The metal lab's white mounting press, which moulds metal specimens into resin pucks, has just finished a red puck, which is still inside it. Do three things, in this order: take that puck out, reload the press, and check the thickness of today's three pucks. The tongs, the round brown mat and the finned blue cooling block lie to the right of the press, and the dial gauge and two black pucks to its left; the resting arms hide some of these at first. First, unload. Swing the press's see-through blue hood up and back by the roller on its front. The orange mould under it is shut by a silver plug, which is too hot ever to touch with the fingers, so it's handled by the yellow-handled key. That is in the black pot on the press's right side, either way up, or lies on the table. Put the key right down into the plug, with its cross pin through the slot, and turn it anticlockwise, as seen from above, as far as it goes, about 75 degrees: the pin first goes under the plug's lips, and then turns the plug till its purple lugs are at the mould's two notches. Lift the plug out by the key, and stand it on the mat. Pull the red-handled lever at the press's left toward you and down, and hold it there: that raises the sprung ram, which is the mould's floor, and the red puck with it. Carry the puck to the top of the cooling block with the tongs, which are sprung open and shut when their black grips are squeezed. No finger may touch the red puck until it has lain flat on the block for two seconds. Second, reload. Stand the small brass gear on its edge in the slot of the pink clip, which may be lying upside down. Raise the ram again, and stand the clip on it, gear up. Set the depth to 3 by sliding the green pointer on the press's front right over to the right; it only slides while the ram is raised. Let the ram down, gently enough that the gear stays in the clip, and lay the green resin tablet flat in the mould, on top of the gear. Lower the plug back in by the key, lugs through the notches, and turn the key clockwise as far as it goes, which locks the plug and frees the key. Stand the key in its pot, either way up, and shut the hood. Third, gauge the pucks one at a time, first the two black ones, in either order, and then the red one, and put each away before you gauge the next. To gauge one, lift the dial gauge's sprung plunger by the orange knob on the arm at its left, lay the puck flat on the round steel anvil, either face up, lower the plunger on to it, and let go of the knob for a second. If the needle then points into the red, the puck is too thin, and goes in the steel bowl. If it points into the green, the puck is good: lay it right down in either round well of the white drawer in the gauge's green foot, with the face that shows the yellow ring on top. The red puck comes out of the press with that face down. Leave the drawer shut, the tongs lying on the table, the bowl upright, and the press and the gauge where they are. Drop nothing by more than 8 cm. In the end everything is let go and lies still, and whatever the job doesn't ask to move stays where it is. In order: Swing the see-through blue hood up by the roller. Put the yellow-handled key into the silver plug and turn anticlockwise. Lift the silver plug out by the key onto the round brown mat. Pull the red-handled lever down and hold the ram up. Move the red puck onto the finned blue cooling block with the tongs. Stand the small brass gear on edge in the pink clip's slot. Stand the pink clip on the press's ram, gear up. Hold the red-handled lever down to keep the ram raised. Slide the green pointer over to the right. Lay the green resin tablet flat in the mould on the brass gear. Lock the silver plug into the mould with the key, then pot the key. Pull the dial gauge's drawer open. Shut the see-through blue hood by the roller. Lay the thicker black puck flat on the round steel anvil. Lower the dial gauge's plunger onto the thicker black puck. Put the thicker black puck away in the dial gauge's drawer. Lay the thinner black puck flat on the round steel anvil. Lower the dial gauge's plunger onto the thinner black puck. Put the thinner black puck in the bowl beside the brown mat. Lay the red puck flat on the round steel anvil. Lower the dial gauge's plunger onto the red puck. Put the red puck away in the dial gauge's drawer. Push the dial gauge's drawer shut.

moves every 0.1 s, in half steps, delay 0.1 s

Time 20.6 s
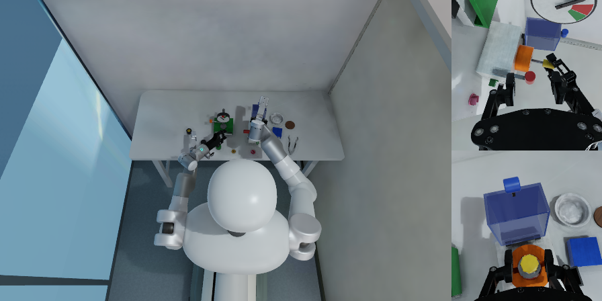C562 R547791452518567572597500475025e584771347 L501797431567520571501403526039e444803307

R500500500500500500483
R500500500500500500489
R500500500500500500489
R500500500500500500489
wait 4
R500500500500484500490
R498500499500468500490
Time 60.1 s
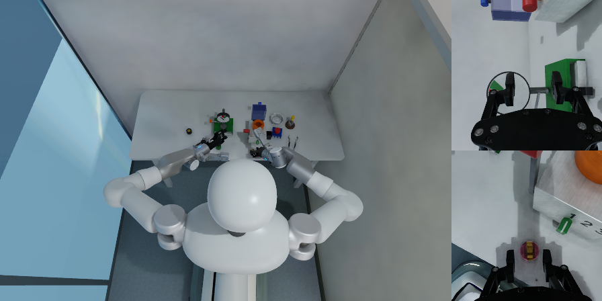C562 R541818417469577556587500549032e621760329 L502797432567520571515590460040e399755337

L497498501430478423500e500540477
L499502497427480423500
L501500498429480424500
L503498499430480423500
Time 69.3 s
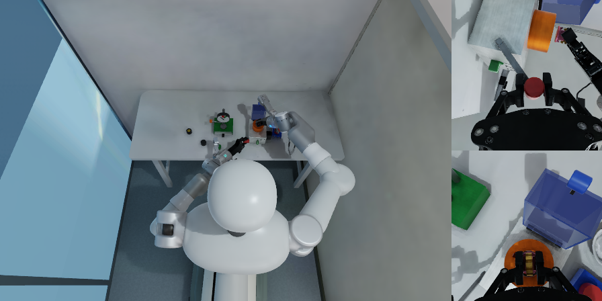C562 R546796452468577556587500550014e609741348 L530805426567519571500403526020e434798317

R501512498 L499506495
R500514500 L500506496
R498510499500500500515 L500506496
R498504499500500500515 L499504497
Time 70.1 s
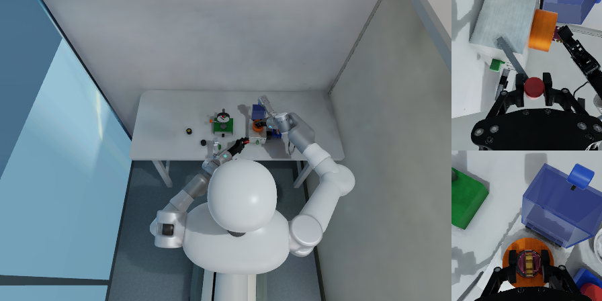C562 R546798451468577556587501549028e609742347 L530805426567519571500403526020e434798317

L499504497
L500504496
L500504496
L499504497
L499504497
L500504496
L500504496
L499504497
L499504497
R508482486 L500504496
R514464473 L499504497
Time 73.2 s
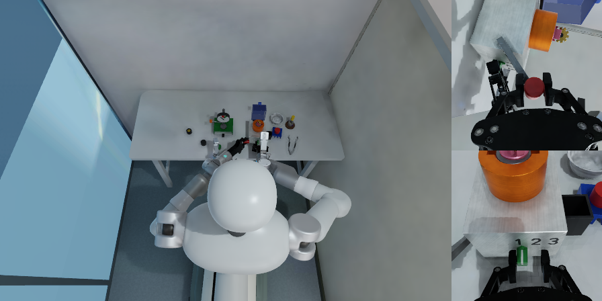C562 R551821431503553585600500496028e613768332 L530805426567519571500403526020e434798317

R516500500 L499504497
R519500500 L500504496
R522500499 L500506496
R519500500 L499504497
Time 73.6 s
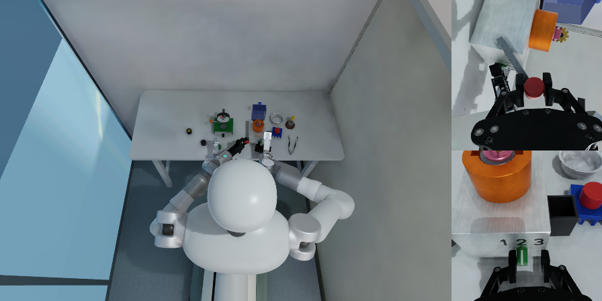C562 R554821431503553585600500496028e616767330 L530805426567519571500403526020e434798317

R516500500 L499504497
R516500500 L500504496
R518500501 L500504496
R512500500 L499504497
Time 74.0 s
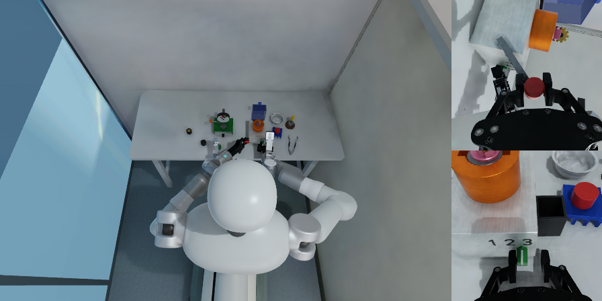C562 R557821431503553585600500497028e617766329 L530805426567519571500403526020e434798317

R507500500 L499504497
L500504496
L500504496
L499504497
L499504497
L500504496
L500506496
R498492487 L500496507
R495484474 L500486516
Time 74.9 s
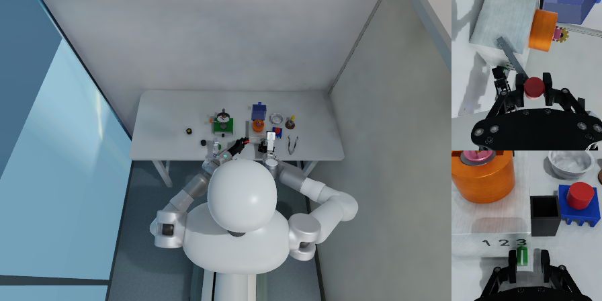C562 R558821430503553585600500496028e619765328 L530804427567519571500403526020e434798318

R520478470496500500508 L501484522
R547474472493498500508 L500486523
R543476484497500501505 L500490516
R538480511497498501500 L501492514
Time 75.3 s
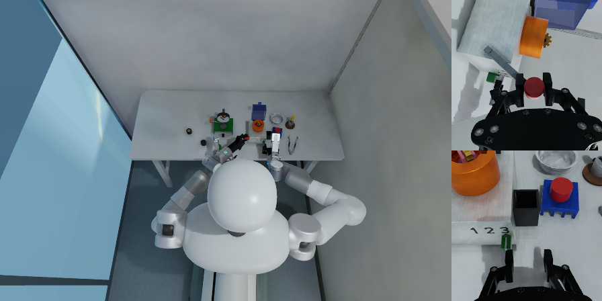C562 R565816424503556583600500496035e624761324 L530802431567519571500404526020e436797321

R543482533495496501500 L500492519
R558476544496500500500 L499492521
R555476545 L501494522
R554478546497500498500 L501494522
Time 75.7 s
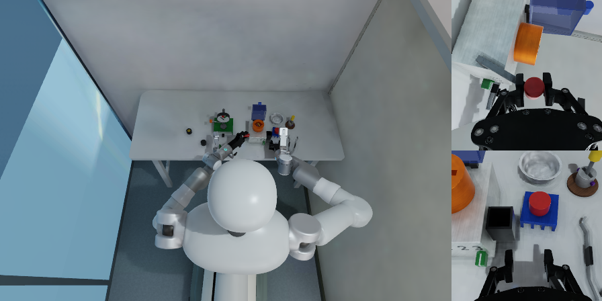C562 R574813431501559581600501498036e627756322 L530800435567519571500403526020e437796324

R552480545494500499500 L501494522
R551478547 L501496522
R554478549497500501500e498494508 L501498522
R552480545496500500500 L501498522
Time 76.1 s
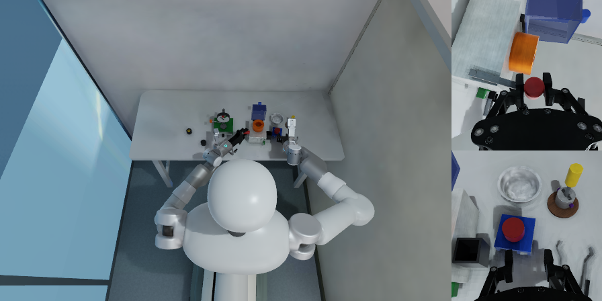C562 R585810440501562578600500499036e627753324 L530800439567520571500404526020e439795327

R546480551496500500500 L501500522
R540482554496498500500 L501500522
R538482553496498500500 L499502521
R523488532 L499500513
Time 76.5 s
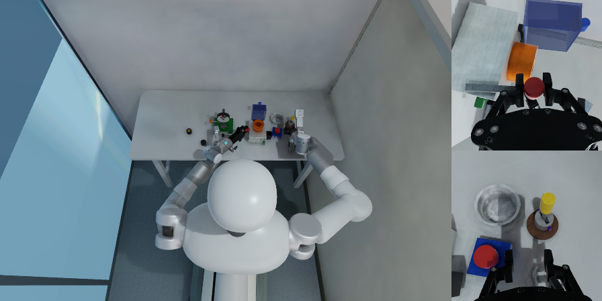C562 R594807451500565576600500500036e625752328 L531800443567520571500404527020e440794330

R514492527 L500500512
R510498530497498501500 L500502512
R510496530 L500502512
R508496526 L499500509
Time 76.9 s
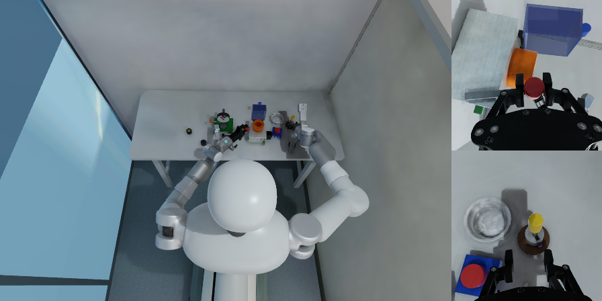C562 R597806456499566575600501501036e623751332 L531801445567520571500404527020e441794331

R505498519 L500500507
R502498515498500499500 L499500506
R503498514 L500500504
R501498514497498501500 L500500504
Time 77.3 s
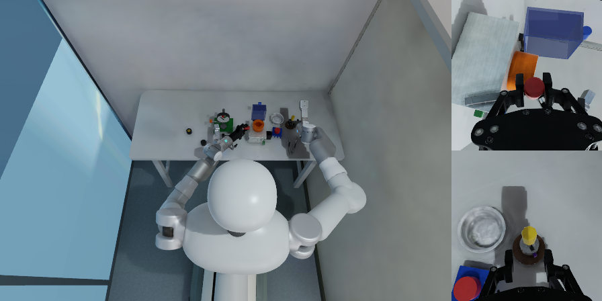C562 R598805460499567575600500500036e621750335 L531801446568520571500404527020e442793332

R503498514 L500500507
R502496513 L500500507
R499500506 L500498504501500503522
R496502502 L499498502502500501522
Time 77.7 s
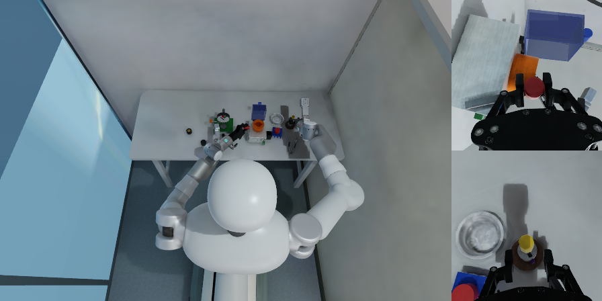C562 R599805462499567574600501501036e619749336 L531801447567520571500404526024e442793332

R496500502 L501500498500500500515
R495500501 L503510495
R496500500 L503510495
R496500500 L503508495
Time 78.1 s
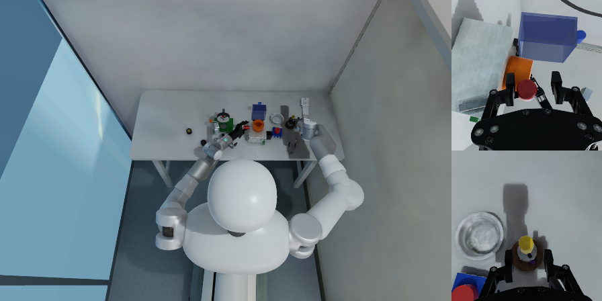C562 R599805462499567574600501501036e619749337 L530800447567519572500403526039e442793333

L503506495
L502504497
hold
hold
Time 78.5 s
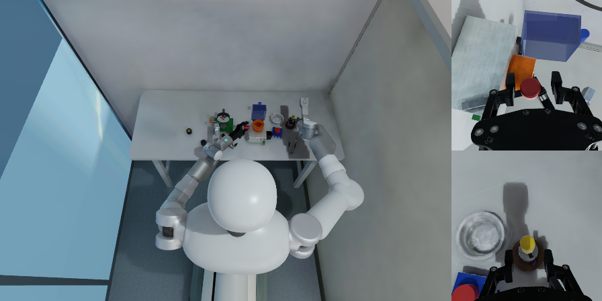C562 R599805462499567574600501501036e619749337 L531801447567520571500404526039e440793332

hold
L484496484501500503500
L467492466
L459500468509508512509
L459508475516514524509
L463510484518516527506
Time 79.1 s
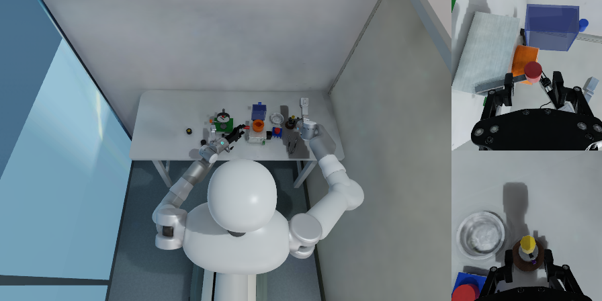C562 R599805462499567574600501501036e619749337 L524801440569522569511403521047e433793329

L472508488520516529500
L473506491521516527500
L476506490519518526500
L473508491520516529500
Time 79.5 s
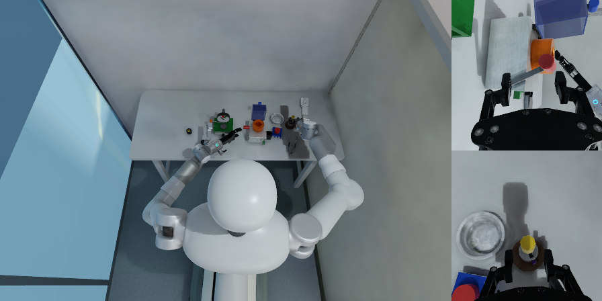C562 R599805462499567574600501501036e619749337 L518804437572528563533406504048e424788330

L473506491521516527500
L474508489519518526500
L473508491518516527500
L475506492520516529500
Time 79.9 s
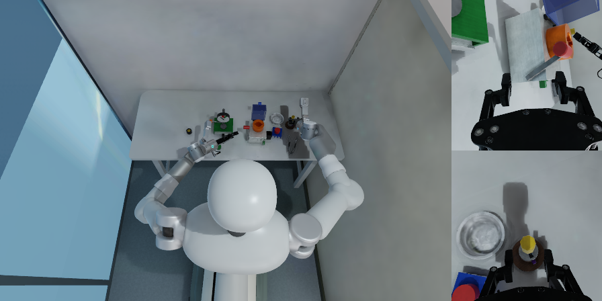C562 R599805462499567574600501501036e619749337 L513807435573535559551415487048e418784331

L477506488521518527500
L477508488519518526500e478482501
L474508489518516527500e479482499
L476506490519516526500
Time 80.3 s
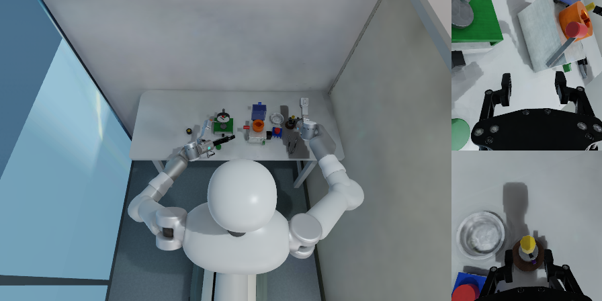C562 R599805462499567574600501501036e619749337 L507809433572542555565431468048e412779331

L477506488519518526500
L475508487518518527500
L474508489518518527500
L477508488518518527500
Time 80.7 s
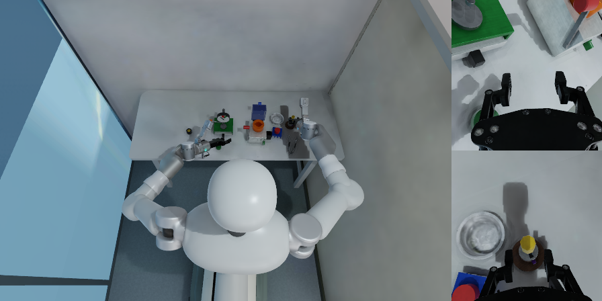C562 R599805462499567574600501501036e619749337 L502812430570549553572451451048e408774331

L477508488519516526500
L477508488519518526500
L475510487518518527500
L477508488515516525500
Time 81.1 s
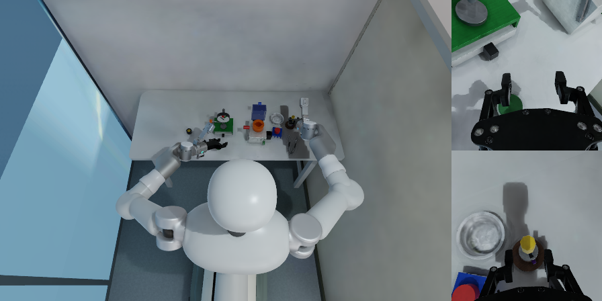C562 R599805462499567574600501501036e619749337 L496814428565555552573474436048e404770331

L483506490514514520500
L486504492511510516500
L494502494506506509500
L494502494505506508500
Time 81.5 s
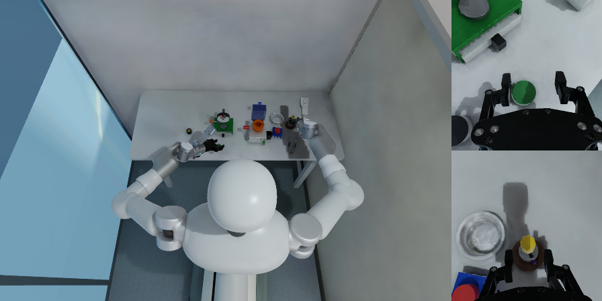C562 R599805462499567574600501501036e619749337 L493816427562559552570488430048e401767331

L491502495507508511500
L490502494509508512500
L491504492509510512500
L494502494505508508500
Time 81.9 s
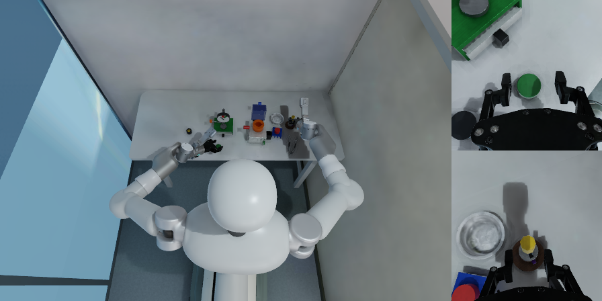C562 R599805462499567574600501501036e619749337 L491817425559561552567499426048e400765331

hold
hold
hold
hold
hold
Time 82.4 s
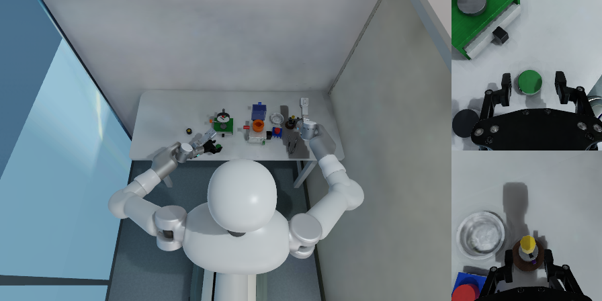C562 R599805462499567574600501501036e619749337 L491817425559561552566499425048e400764331

hold
hold
L502512504
L503522507
L505524508
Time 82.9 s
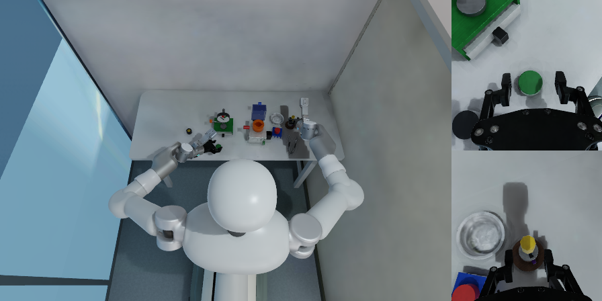C562 R599805462499567574600501501036e619749337 L491819426560561552566500425048e400765331

L504518505
L503514502
L503514502
L503516502
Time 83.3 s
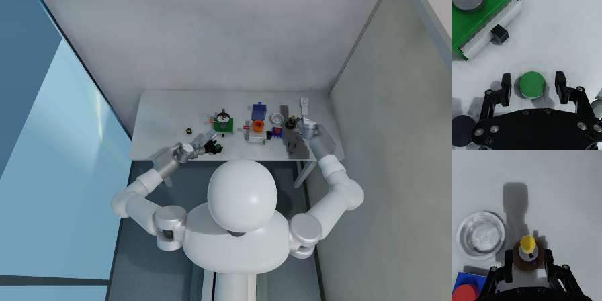C562 R599805462499567574600501501036e619749337 L492822427560561552566500425048e402766332

L505518503
L505518503
L503512499500500500472
L501504498500500500472
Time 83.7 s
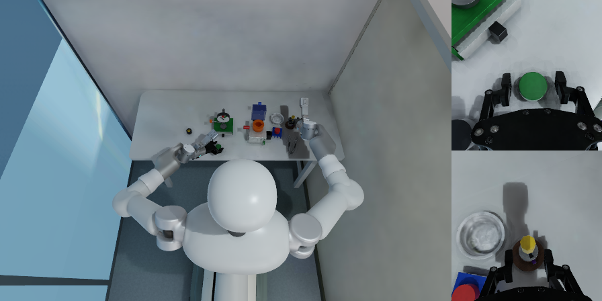C562 R599805462499567574600501501036e619749337 L493824427560561552566500425039e403767333

L500502500500498500481
L500502500500498500490
L500502500500500500490
L500502500500500500490
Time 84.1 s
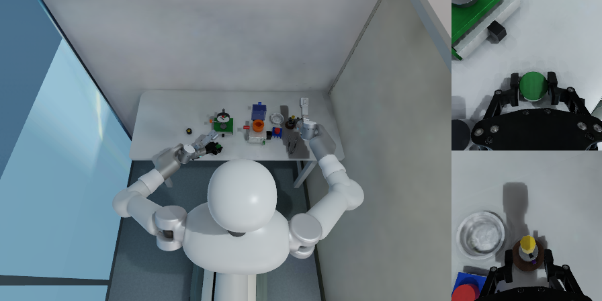C562 R599805462499567574600501501036e618749337 L493824427559561552566500425030e403767333

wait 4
R501514514500496500500 L500482500
R500526528501492498500 L500462500
R502526527 L511436509
R504520521 L520424517
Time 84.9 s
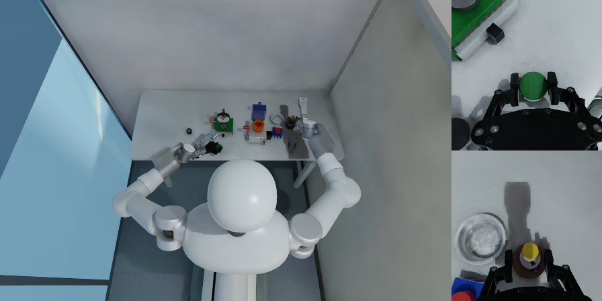C562 R598809466496567574600500505036e616750340 L493819427559562551566499425030e403766334

R502518520 L527422517
R503510511 L537430520
R502502504 L547436523
R503500502 L551436524
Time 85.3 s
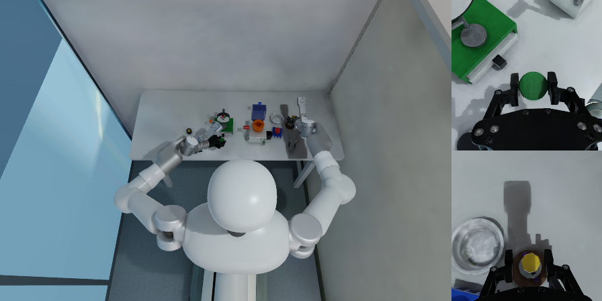C562 R598811468497567574600500505036e612751342 L500807430559562551566499425030e406765338

L553446528
L560454529
L564460529
L540472519
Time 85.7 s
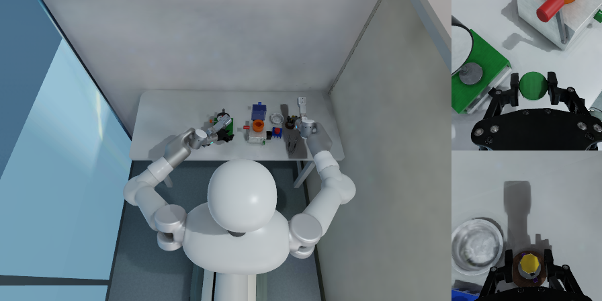C562 R598811468497567574600500505036e612751342 L512799435559562552566500425030e414765346

L540474519
L550472525
L566462526
L539476517
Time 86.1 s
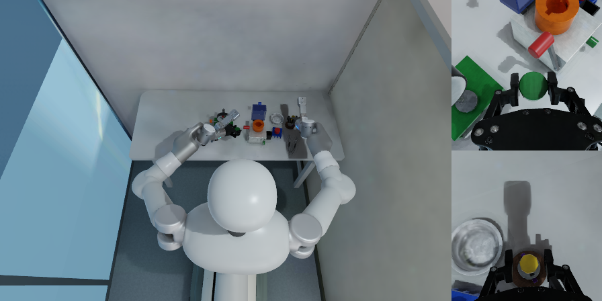C562 R598811468497567574600500505036e612751342 L521794439559562552566499425030e423764352

R500500500500500500472 L539478517
R500500500500500500472 L551476524
R500500500500500500483 L566464526
R500500500500500500489 L539476517
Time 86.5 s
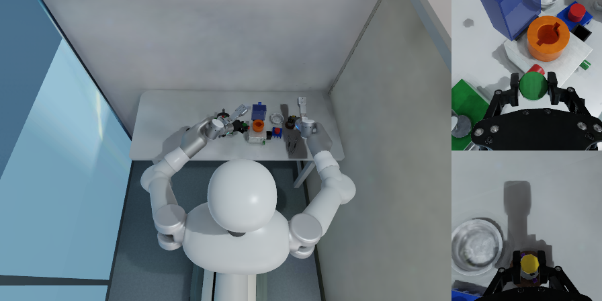C562 R598811468497567574600500505019e612751342 L531790443559562552566499425030e432762357

R500500500500500500489 L541484518
R500500500500500500489 L554488526
L564480525
L542484516
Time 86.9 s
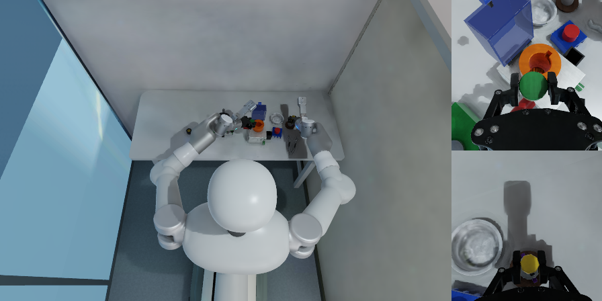C562 R598811468497567574600500505019e612751342 L541788448559562552566500425030e441760361

L529504510
L524520510
L524522507
L522518506
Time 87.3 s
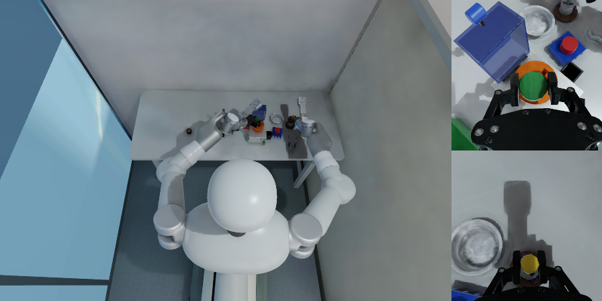C562 R598811468497567574600500505019e612751342 L546791450559561552566500425030e447759362

L517514506
L514508504
L511506504
L511506504
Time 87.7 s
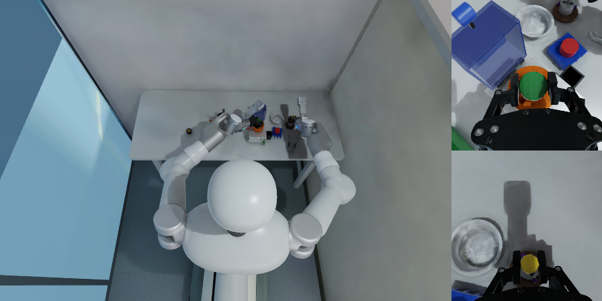C562 R598811468497567574600500505019e612751342 L548794451559561552566500425030e450759363

L508502502
L504502500e500490504
L502506501e498492503
L494504506
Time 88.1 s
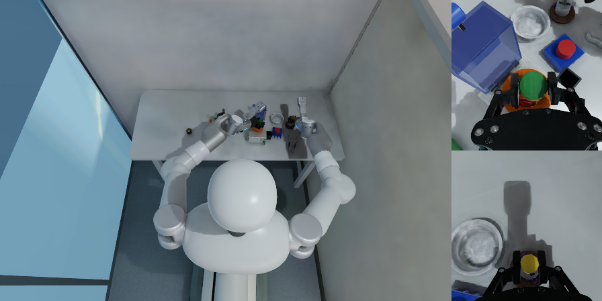C562 R598811468497567574600500505019e612751342 L550795451560561551566499425030e451758363

L495500504
L498498503
L498498503
L499496502
L499496502
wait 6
L496504500
L492508498
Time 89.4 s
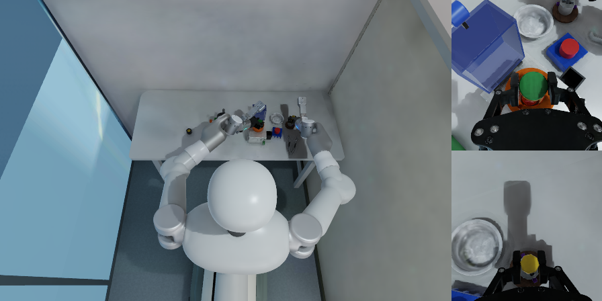C562 R598811468497567574600500505019e612751342 L549795451560561552566500425030e451758363

L492510498
L497510498
L498508499
L501510498
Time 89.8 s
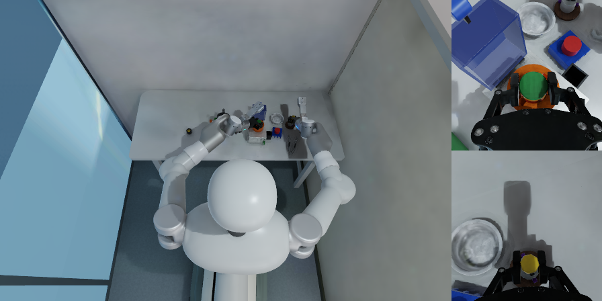C562 R598811468497567574600500505019e612751342 L548797451559561552566500425030e450759363

L501512498
L501512498
L501512498
L501508498
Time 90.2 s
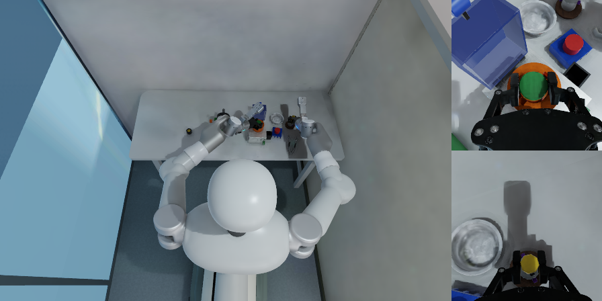C562 R598811468497567574600500505019e612751342 L548798451559561553566500425030e450759362

L502506497
L500506496
L500506496
L501506498497500501514
L501504498497500501513
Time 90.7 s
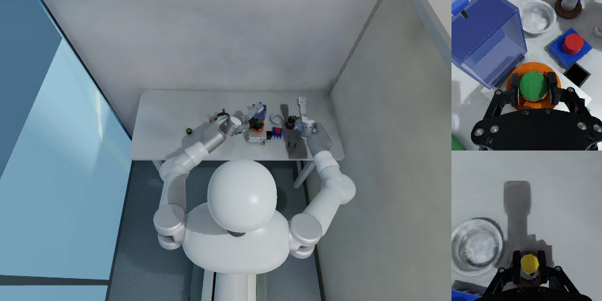C562 R598811468497567574600500505019e612751342 L548799451559561552566500425032e450759362

L501502498498500499509
hold
hold
hold
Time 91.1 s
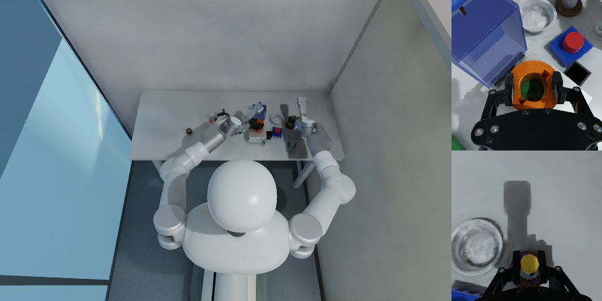C562 R598811468497567574600500505019e613750342 L548799451559562552566499425041e449759362

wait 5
R500476500 L498484499
R498452499 L498468499
R480438495502490501490 L476466493510504492500
R458442489502478501490 L454474484516508482500
R456452488502478501490 L440496483512506484500
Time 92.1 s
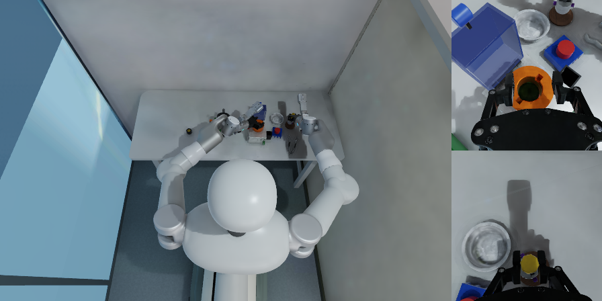C562 R594801467490567573599500513019e615747341 L545792448566554553563499422041e443761360

R455458485500478500490 L443500482512506484491
R449458483500474500490 L446496477514510480491
R453458485500476500490 L445502479512508484494
R454460484501476498490 L446502481512506484500
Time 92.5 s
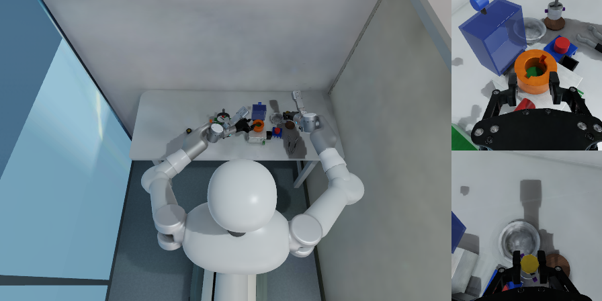C562 R583793464477568570595501530019e617742340 L535791444575539553558498418033e427765353

R448458482501474498490 L446498477513508482500
R451460484500476500490 L445502479510506483500
R453458485502476501490 L447500480510506483500
R448458482500474500490e497488505 L446500477513508482500
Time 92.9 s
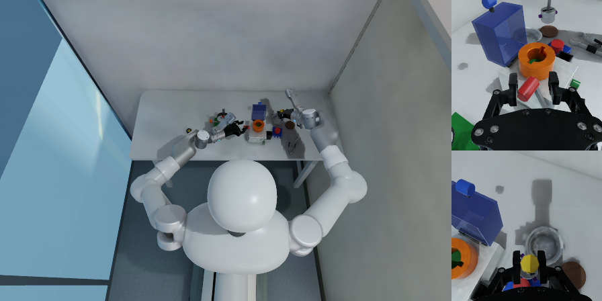C562 R573785460465567565588501547019e617738341 L525789439583522551552498415033e417768346

R449460483500476500490 L447502480512508484500
R445456486502476501490 L468506490504502493500
R447456484503474499490 L487506502
R452462487502476501490
